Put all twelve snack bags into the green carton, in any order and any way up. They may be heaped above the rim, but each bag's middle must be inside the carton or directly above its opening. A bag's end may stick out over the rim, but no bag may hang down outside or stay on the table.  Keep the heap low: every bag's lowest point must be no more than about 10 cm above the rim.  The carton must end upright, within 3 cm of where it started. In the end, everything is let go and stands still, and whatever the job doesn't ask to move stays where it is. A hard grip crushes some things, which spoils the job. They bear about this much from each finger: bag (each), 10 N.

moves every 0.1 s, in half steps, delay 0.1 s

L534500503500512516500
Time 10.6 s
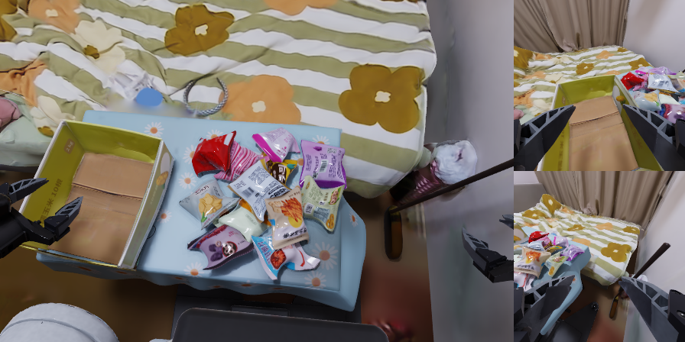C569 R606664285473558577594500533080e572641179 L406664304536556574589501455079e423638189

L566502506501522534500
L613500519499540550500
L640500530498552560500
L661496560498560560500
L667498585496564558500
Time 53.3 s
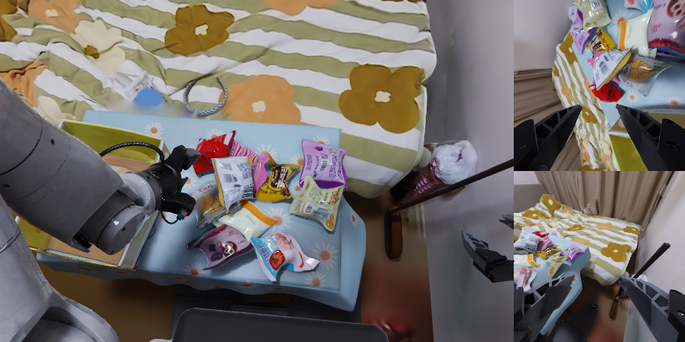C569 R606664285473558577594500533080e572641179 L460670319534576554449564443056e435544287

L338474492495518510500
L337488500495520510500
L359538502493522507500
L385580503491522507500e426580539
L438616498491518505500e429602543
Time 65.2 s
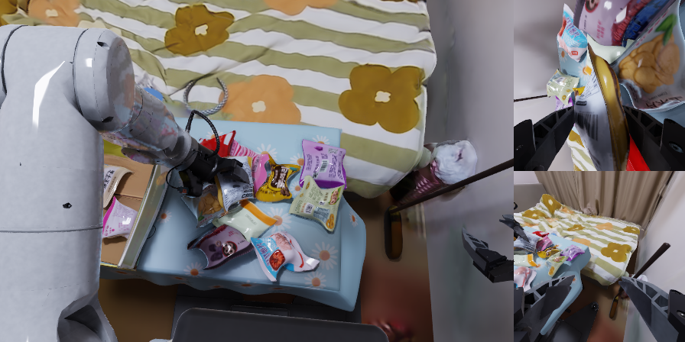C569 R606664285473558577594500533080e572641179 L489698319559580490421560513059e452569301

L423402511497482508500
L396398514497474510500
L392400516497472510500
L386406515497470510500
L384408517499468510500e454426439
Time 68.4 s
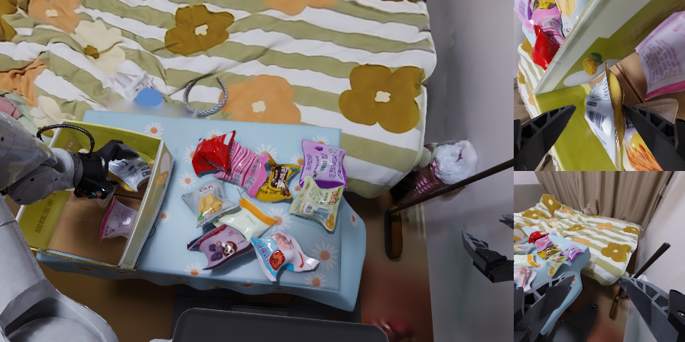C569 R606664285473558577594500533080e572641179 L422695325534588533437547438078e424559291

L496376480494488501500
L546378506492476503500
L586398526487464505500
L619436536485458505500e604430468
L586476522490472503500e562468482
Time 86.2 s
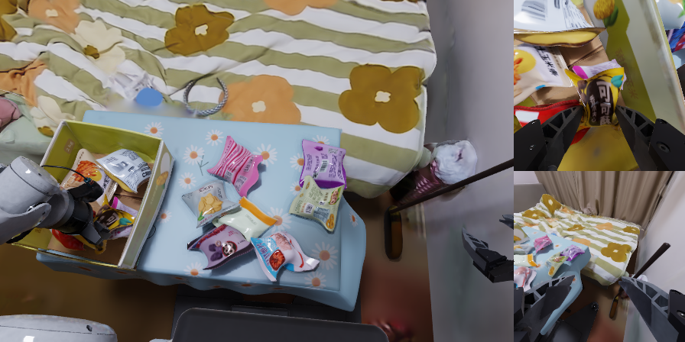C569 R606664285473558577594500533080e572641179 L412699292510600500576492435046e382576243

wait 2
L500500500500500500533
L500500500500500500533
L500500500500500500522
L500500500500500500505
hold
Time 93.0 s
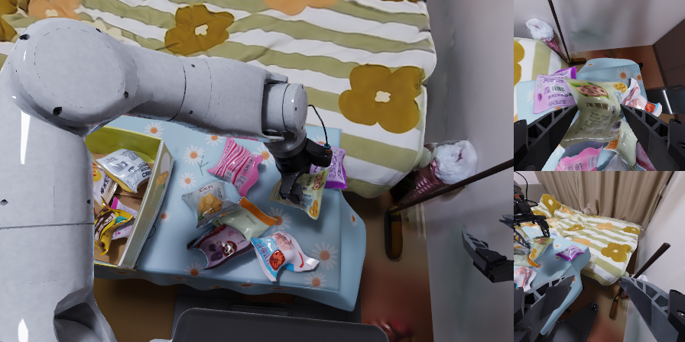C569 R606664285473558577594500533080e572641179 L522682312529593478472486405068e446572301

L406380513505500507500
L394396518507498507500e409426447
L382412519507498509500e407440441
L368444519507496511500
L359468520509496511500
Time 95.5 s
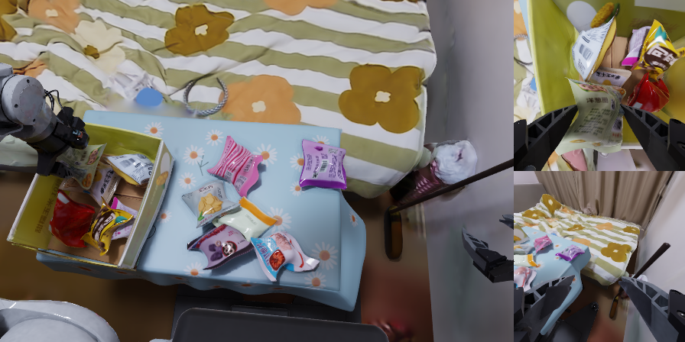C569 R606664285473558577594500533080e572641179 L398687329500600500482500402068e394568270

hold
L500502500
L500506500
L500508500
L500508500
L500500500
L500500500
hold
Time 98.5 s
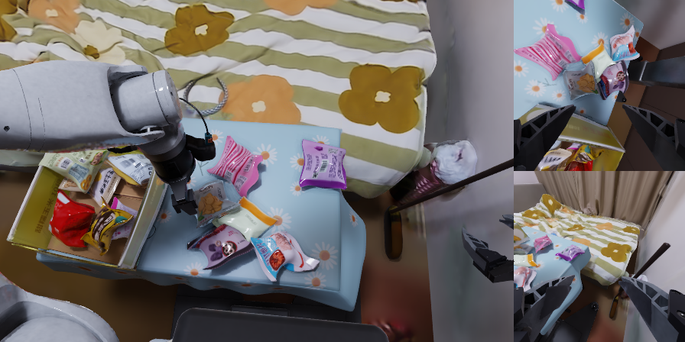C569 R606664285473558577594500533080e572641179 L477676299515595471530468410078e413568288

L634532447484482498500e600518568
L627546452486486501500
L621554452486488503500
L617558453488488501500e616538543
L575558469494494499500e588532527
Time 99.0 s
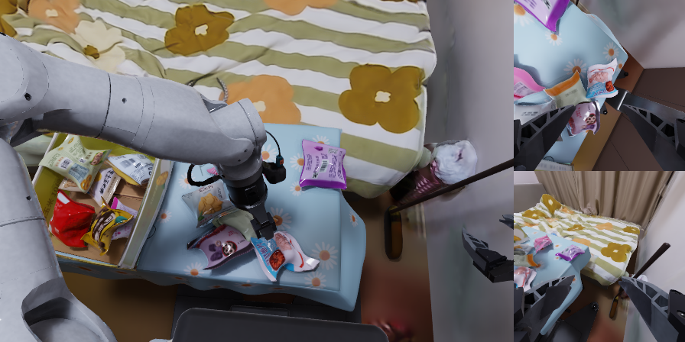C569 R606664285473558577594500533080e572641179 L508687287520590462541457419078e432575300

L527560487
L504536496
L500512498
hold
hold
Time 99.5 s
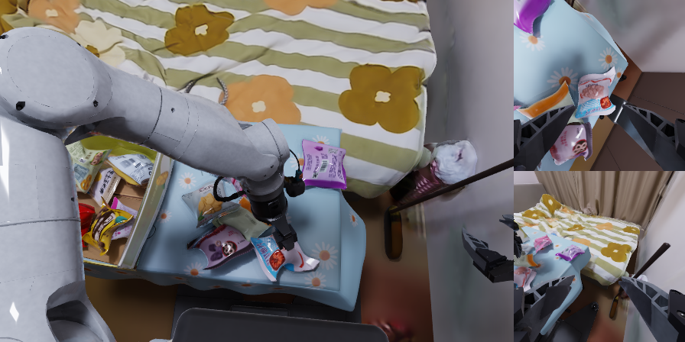C569 R606664285473558577594500533080e572641179 L511694286519591462542458420078e443582304

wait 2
L500530496
L503560494498498500500
L506574482
L508574477
L508554479
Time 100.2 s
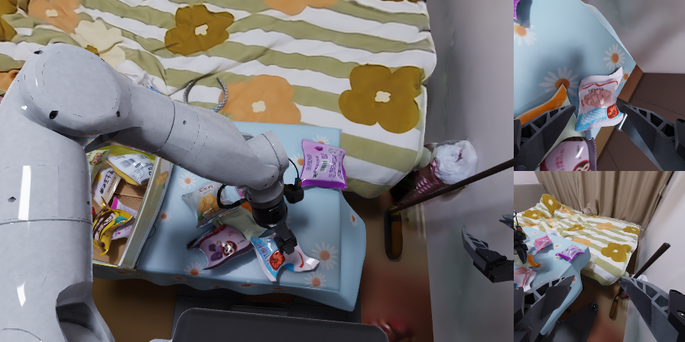C569 R606664285473558577594500533080e572641179 L513708283520590462542457420078e446588304

L505534486
L502514496
L500506500
hold
hold
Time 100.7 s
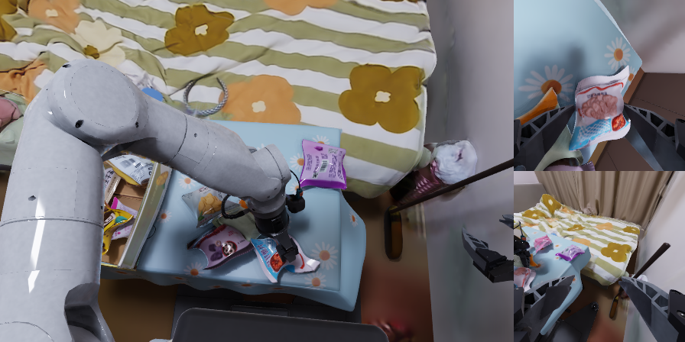C569 R606664285473558577594500533080e572641179 L514711282520590462542457420078e448593304

hold
L498500500500500500495
L498500500500500500495
L500500500500500500493
L500500500500500500493
L500500500500500500494
hold
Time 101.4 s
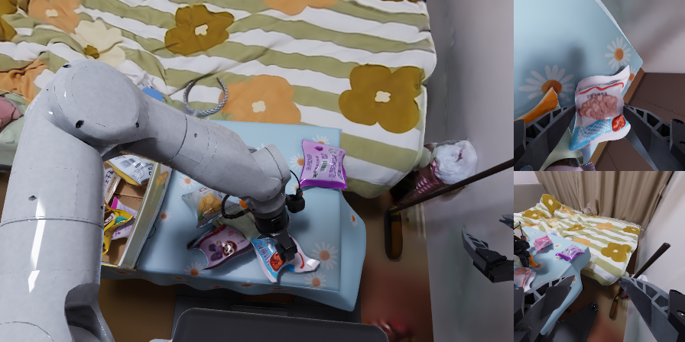C569 R606664285473558577594500533080e572641179 L513711282520590462542457420070e448592304

hold
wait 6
L495470506500500500495
L489440511500502500507
L450418519506504499500
L412412520508506499500
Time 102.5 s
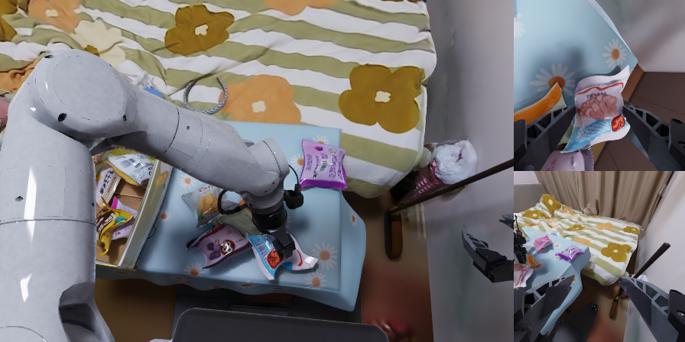C569 R606664285473558577594500533080e572641179 L509702284519591463541458419070e441584302

L386412517508508501500
L382414515510508501500
L380414514510508501500
L380414514510508501500
L380414516510508501500e415416403
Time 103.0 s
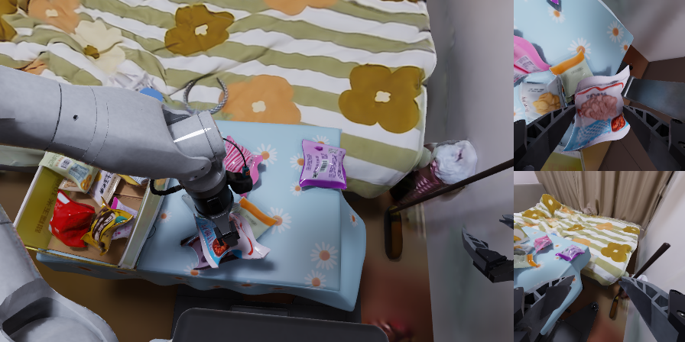C569 R606664285473558577594500533080e572641179 L478681288516594469534466412070e416564288

L380414516510508501500e430418393
L375420522512508501500
L375424522512506501500
L369442521514508501500
L363456523516510502500e476460395
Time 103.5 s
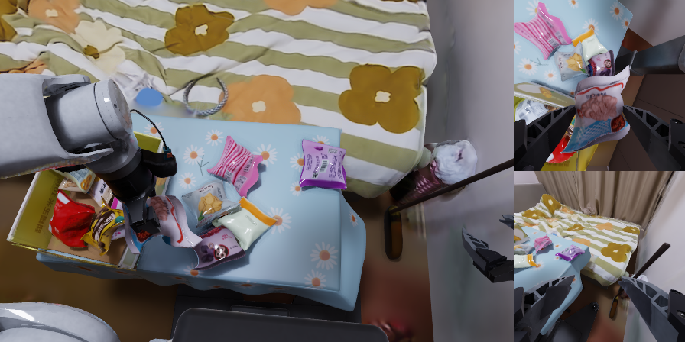C569 R606664285473558577594500533080e572641179 L446662292511597477524475406070e400549262

L357474520516512504500e488468412
L349486522518514506500
L351494520518514506500
L351498520517514508500
L360520517515514508500
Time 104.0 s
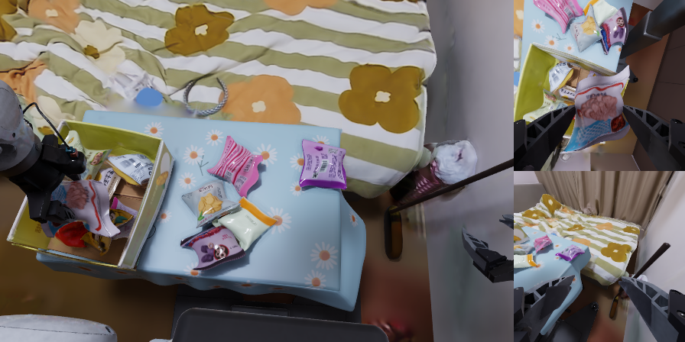C569 R606664285473558577594500533080e572641179 L409659298505599491508490401070e396546245

L370542515515514508500
L425588507512512505500
L474622499508506503500
L503610490
L501578492
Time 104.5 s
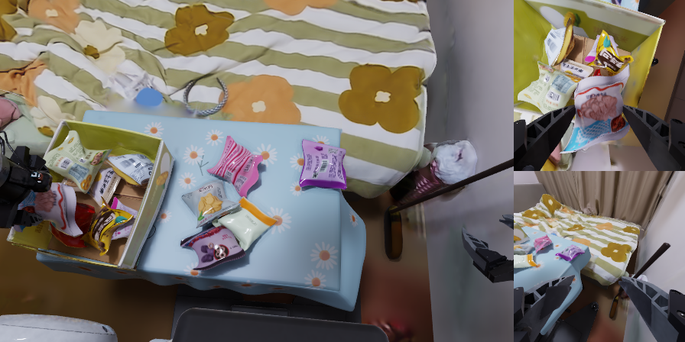C569 R606664285473558577594500533080e572641179 L392682300500600500499500400070e390554246

L500536502
L500512502e501504510
L499500506
hold
hold
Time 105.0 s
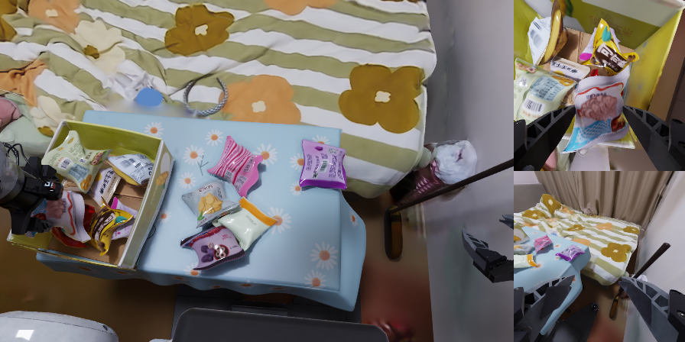C569 R606664285473558577594500533080e572641179 L392685300501600500499500400070e388559249

hold
L500502502
L500504502
L500508500
L500510500
L500510500
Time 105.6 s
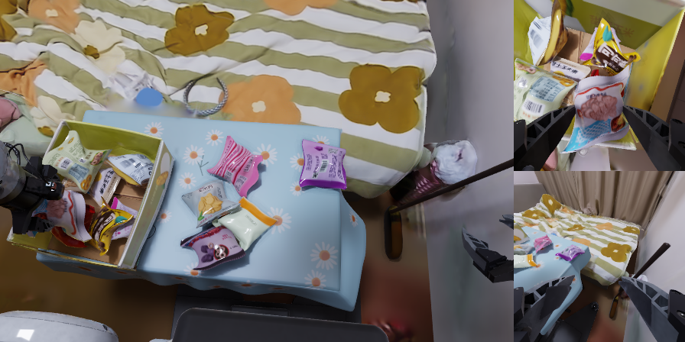C569 R606664285473558577594500533080e572641179 L392686300500600500499500400070e388559249

L500500500
L500500500
L500500500
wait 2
L500500498500500500514
L500500498500500500510
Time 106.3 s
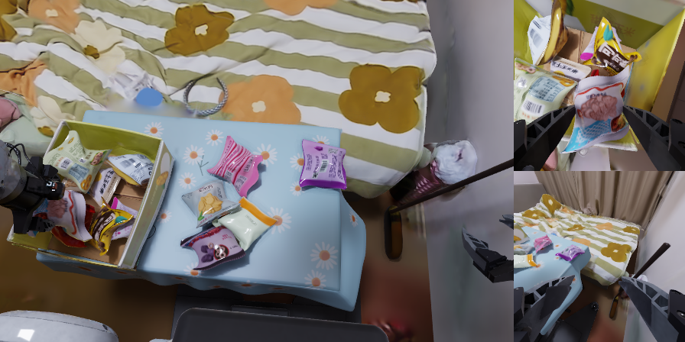C569 R606664285473558577594500533080e572641179 L392686300500600500499500400075e388560249

L500500498500500500506
hold
hold
hold
L502468500
L506438501
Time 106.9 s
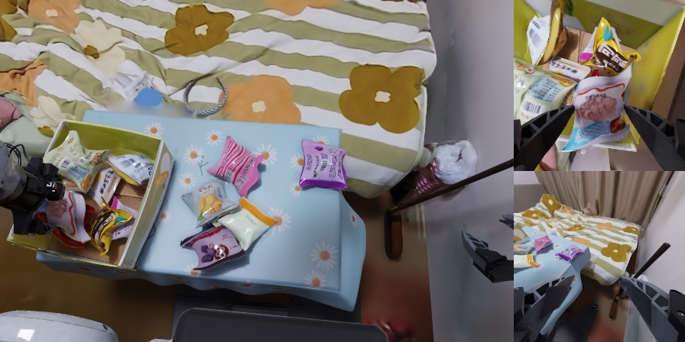C569 R606664285473558577594500533080e572641179 L392684300501600500500500400078e390556247

L547422489513502491500
L593422471524504484500
L623438472532506477500
L638454485539506472500
L647476514548506464500
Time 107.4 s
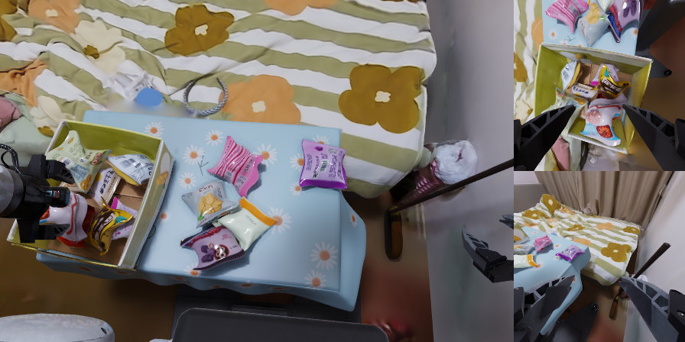C569 R606664285473558577594500533080e572641179 L415667297516596524498524403078e394546237

L653490541554508463500e473534487
L655510557552508463500e445580529
L653524561550508463500
L632558465543506466500
L607588368537502471500
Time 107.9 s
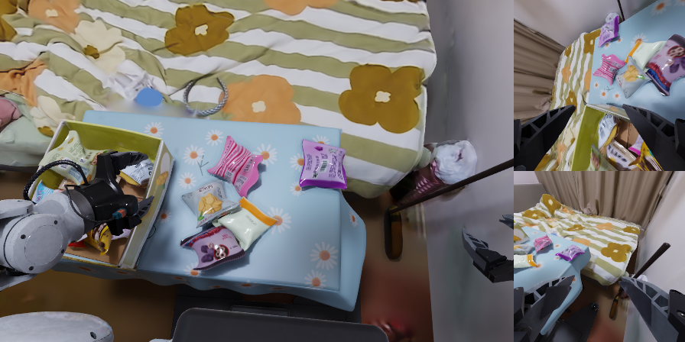C569 R606664285473558577594500533080e572641179 L452669309545561565505571429078e386567236

L586616313522500476500
L570624314516500481500
L536608357507500491500
L512590399
L498548454e508538463
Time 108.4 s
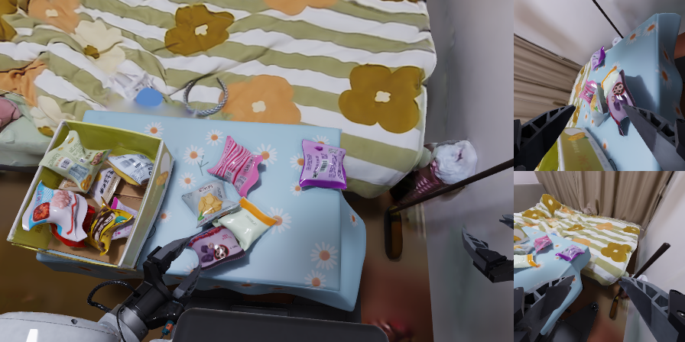C569 R606664285473558577594500533080e572641179 L467693273553543573516580442078e381603236

L498518482e503510472
L494504497
hold
hold
hold
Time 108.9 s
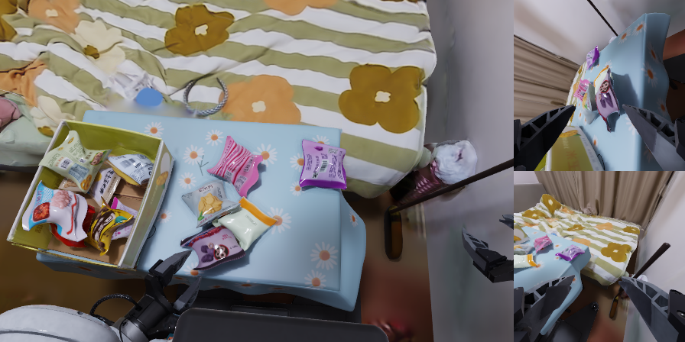C569 R606664285473558577594500533080e572641179 L467696271553544573515579441078e383609231

L506524503500500498495
L510546505502500498495
L521550528502500500494
L532548547502500500494
L533532553504500500494e520546478
L528524547e518536480
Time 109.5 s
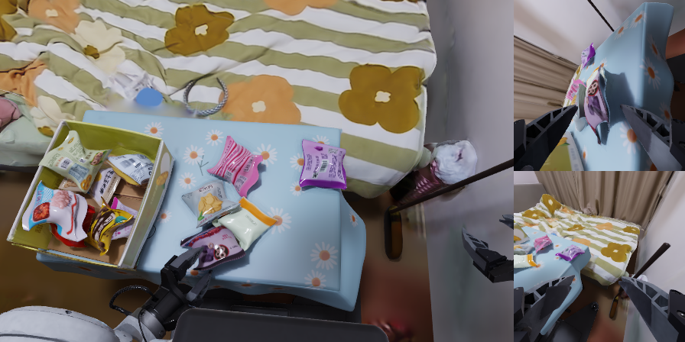C569 R606664285473558577594500533080e572641179 L474706277554543572515580442069e386617229

L515516534
L512510523
L505504513
L501500506
hold
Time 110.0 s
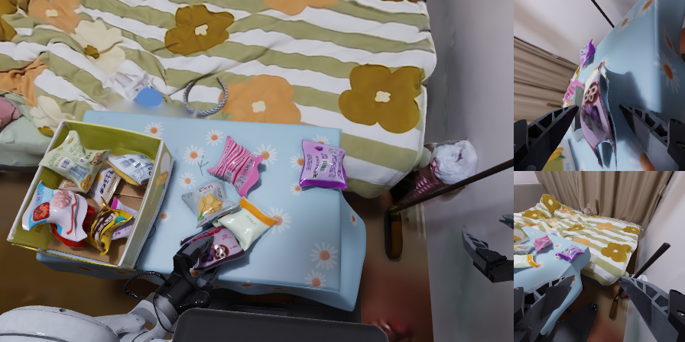C569 R606664285473558577594500533080e572641179 L476709282553543573515580442068e389622227

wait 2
L500498502500500498495
L500498502500500498495
L498500502500500500493
L500500502500500500493
L500500500500500500493
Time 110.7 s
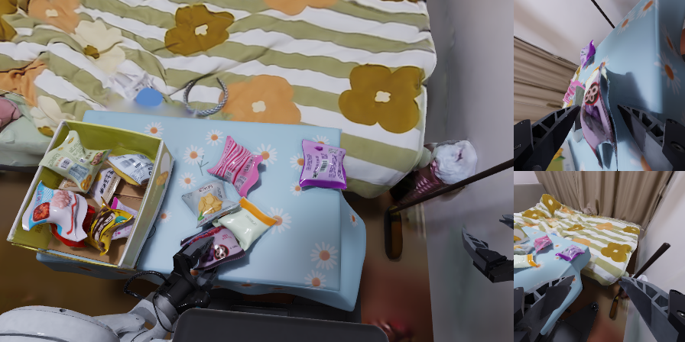C569 R606664285473558577594500533080e572641179 L476709282554543573516580442059e389622227

L500500500500500500493
L500500500500500500493
L500500500500500500493
L500500500500500500493
L500500500500500500493
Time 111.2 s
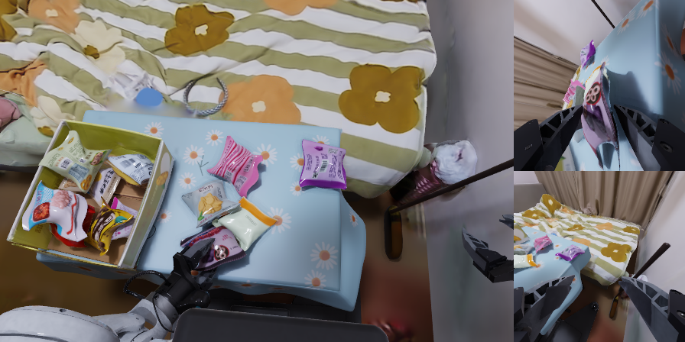C569 R606664285473558577594500533080e572641179 L476709282554543573516580442046e389622227

L500500500500500500493
L500500500500500500493
L500500500500500500493
L500500500500500500493
L500500500500500500495
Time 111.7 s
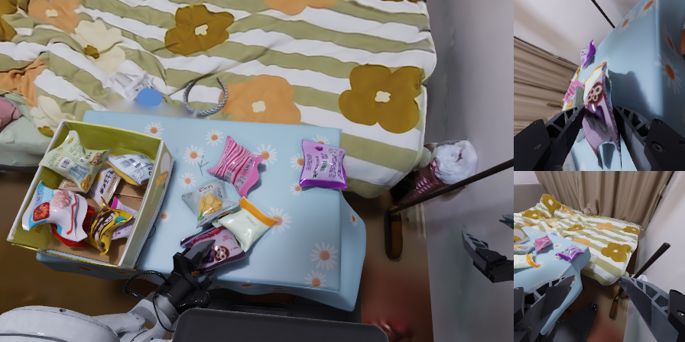C569 R606664285473558577594500533080e572641179 L476709282554543573516580442040e388622227

hold
hold
L500500498500500500507
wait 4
L498470500
L498440502
L482400518498504504500
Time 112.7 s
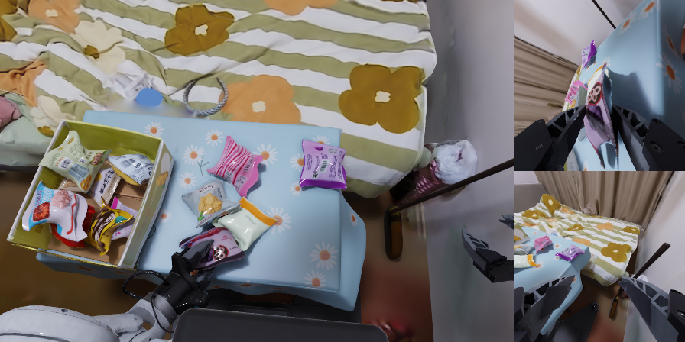C569 R606664285473558577594500533080e572641179 L475701283553544572514580441038e386609232

L467376533495510506500
L455366548495514508500
L451368551493516509507
L435388568493522511500
L420410581493528513500
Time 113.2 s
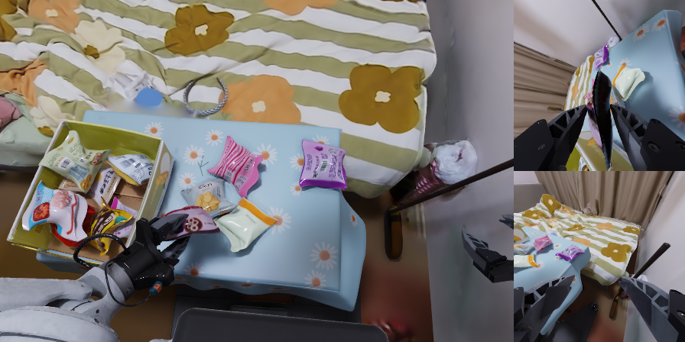C569 R606664285473558577594500533080e572641179 L462674293558553562502575434036e383577246

L400448597494530516500e567360539
L389476606494532516507e547428533
L385504603493530513500
L383514607495526512500
L392536598497520508500
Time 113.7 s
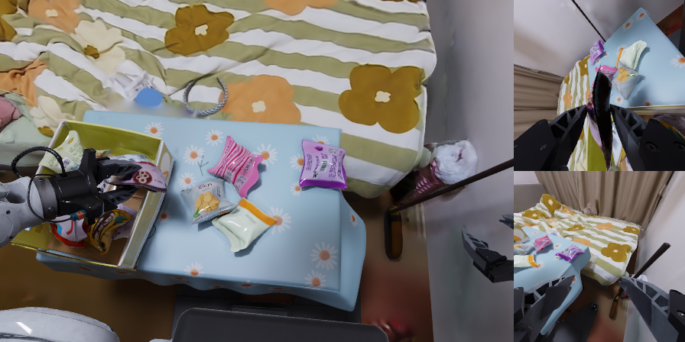C569 R606664285473558577594500533080e572641179 L435669317566564539476567430034e391558255

L401550593499516506500
L438562554498508504500
L473562530
L500538504
L500514500
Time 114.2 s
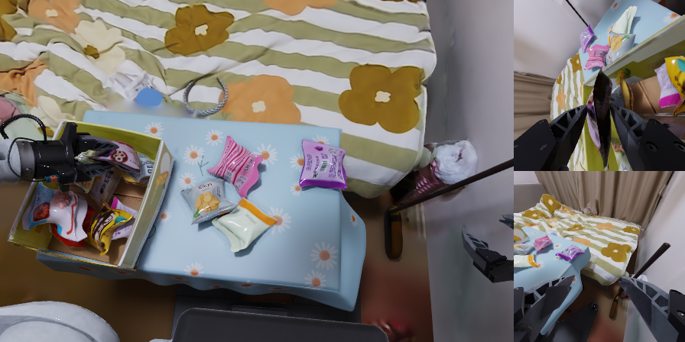C569 R606664285473558577594500533080e572641179 L422682329567566534469566431034e386574259

hold
hold
hold
hold
L500504498
L500506498
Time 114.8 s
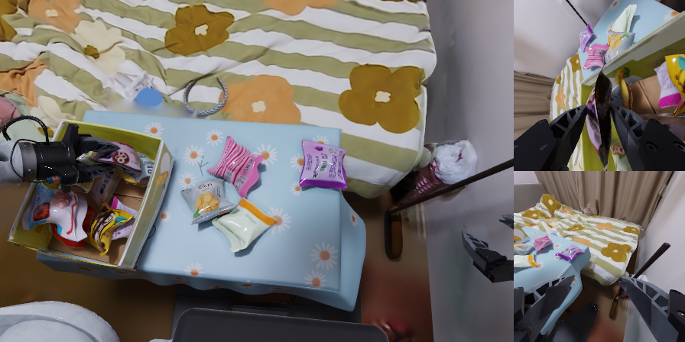C569 R606664285473558577594500533080e572641179 L422683329567567534469566432034e386576259

L500508500
L500508500
L500508500
L500508500
L500508500
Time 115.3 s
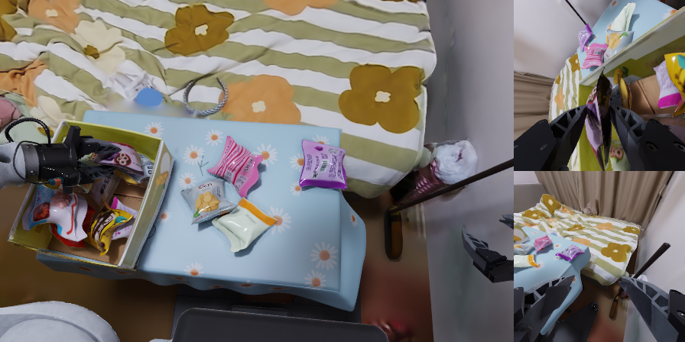C569 R606664285473558577594500533080e572641179 L422685329567567534469566432034e386577260

L500508500
L500508500
L500508500
L500508500
L500508500
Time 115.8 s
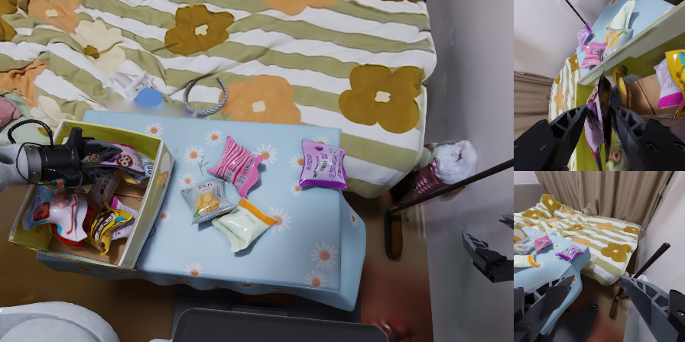C569 R606664285473558577594500533080e572641179 L423686329567567534469566432034e386578260

L500508498502500498500
L498508498
L498510498
L500510500
L500510500
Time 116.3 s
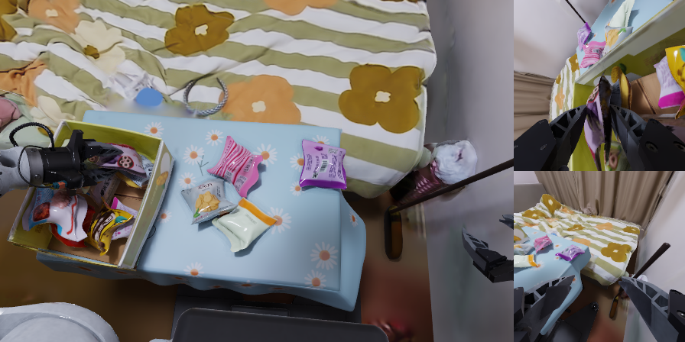C569 R606664285473558577594500533080e572641179 L422688329567565535470567432034e386580261

L500508498
L500508498
L500500500
L500500500
hold
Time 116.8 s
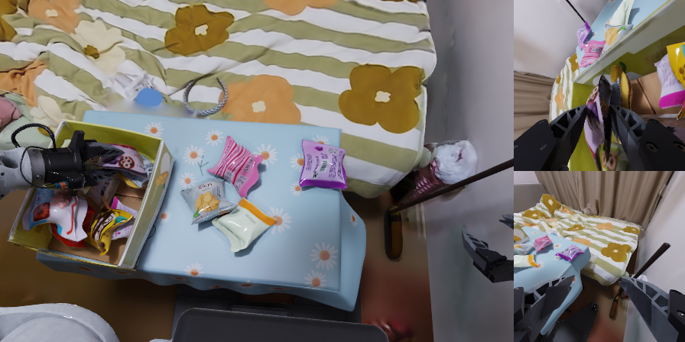C569 R606664285473558577594500533080e572641179 L422689329567566535469567432034e386581262

hold
hold
L500500500500500500530
L500500500500500500530
L500500500500500500519
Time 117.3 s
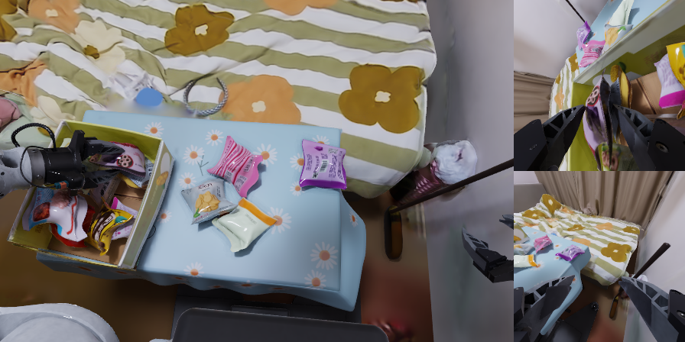C569 R606664285473558577594500533080e572641179 L422689329567566534469567432060e386581261

hold
hold
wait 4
L481480490
L460460478
L458416480504496500500
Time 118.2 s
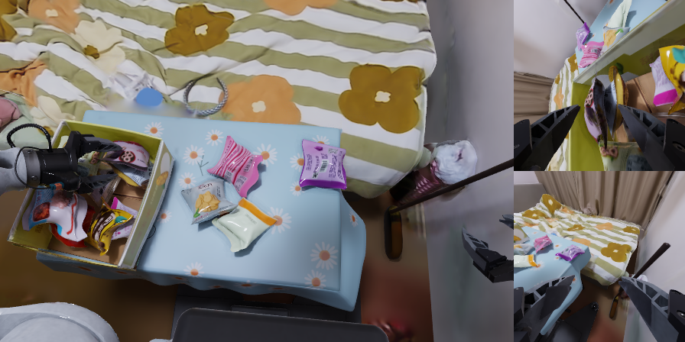C569 R606664285473558577594500533080e572641179 L417684326567566534469566432063e387573258

L464382482506496503500
L531406467511494509500
L592456447513490515500
L640486427509490511500
L643492436509492511500
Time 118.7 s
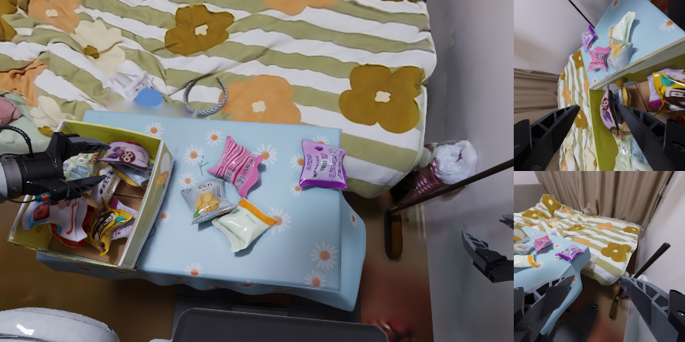C569 R606664285473558577594500533080e572641179 L432670316555569547466570436063e390557253

L648494444509492511500
L647496452511492511500
L642522486511494509500
L633550513511494509500e435680524
L579586477510494505500e448694499
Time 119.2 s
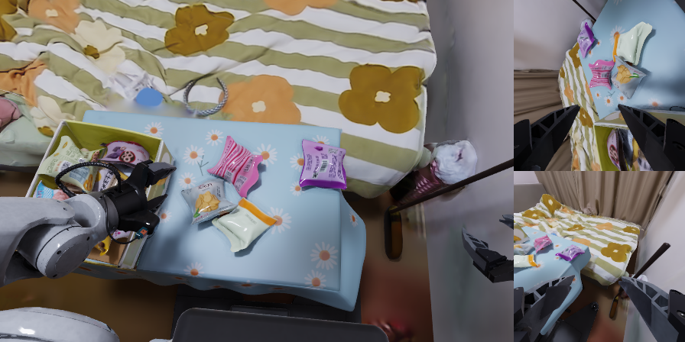C569 R606664285473558577594500533080e572641179 L462675312543571557461571441063e388565254

L527618426508492501500e473670487
L496620419500492502500
L492606435e517576548
L495574451e516550540
L501540470e508528519
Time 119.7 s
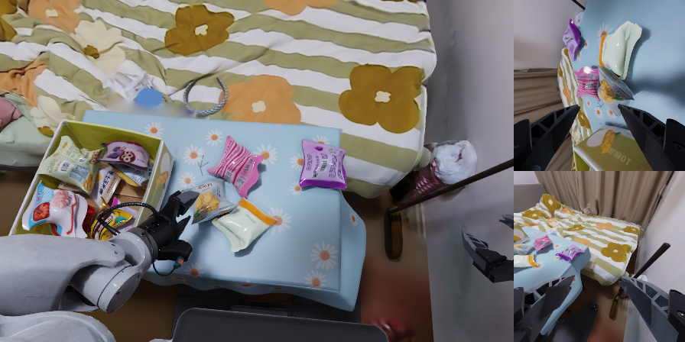C569 R606664285473558577594500533080e572641179 L465696300540569560462573442063e384591258

L501510492
hold
hold
hold
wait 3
L502522504500498500516
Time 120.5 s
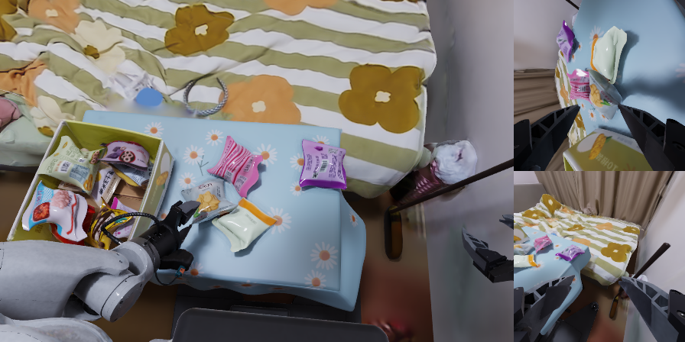C569 R606664285473558577594500533080e572641179 L465697299540569561463573442067e387595262

L504544504500498500516
L511562509498502502509
L515570515
L523544528
L527520533
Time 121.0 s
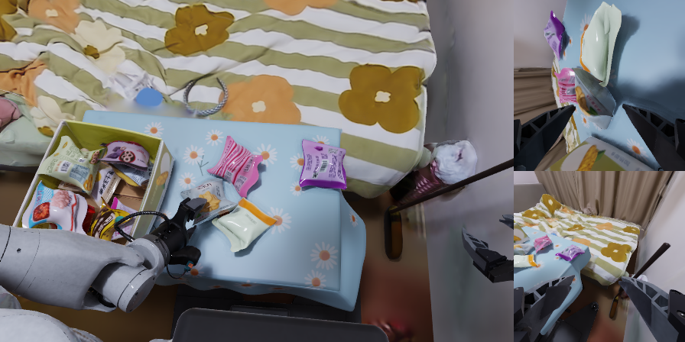C569 R606664285473558577594500533080e572641179 L467710303539570560462572442078e392601270

L523506528
L516504520
L509502507
L506500501
hold
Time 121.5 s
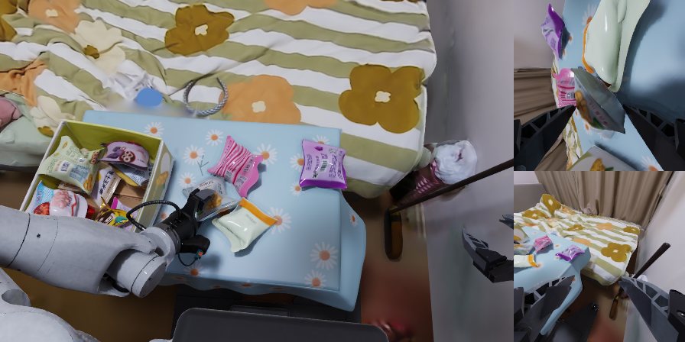C569 R606664285473558577594500533080e572641179 L470710308539569560462572442078e395603274

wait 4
L500500498500500500495
L500500500500500500495
L500500500500500500493
L500500500500500500493
L500500500500500500495
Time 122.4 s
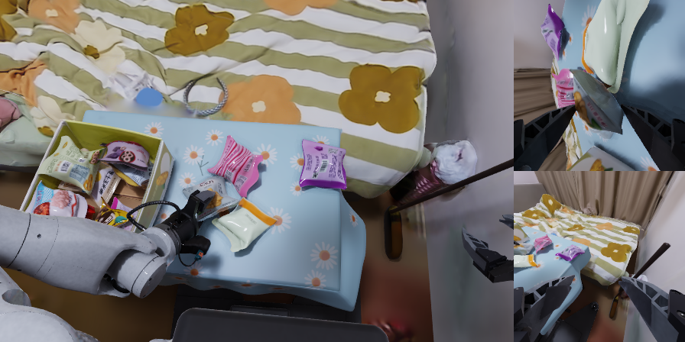C569 R606664285473558577594500533080e572641179 L471710308539570560462572442071e395604274

hold
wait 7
L500500500500500500495
L500500500500500500495
L500500500500500500495
L500500500500500500507
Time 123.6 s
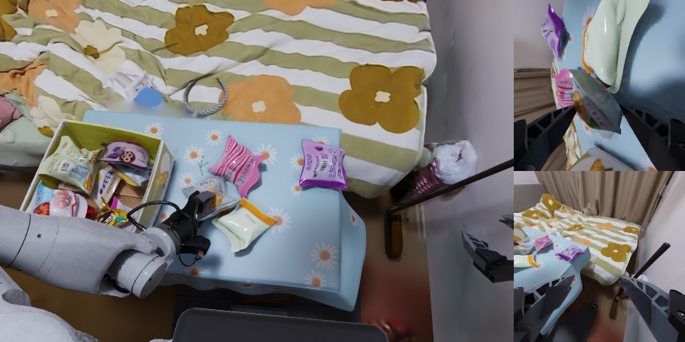C569 R606664285473558577594500533080e572641179 L471710308539570560462572442069e395603274

hold
L500470502
L498440502
L479400510
L460376514502502500500
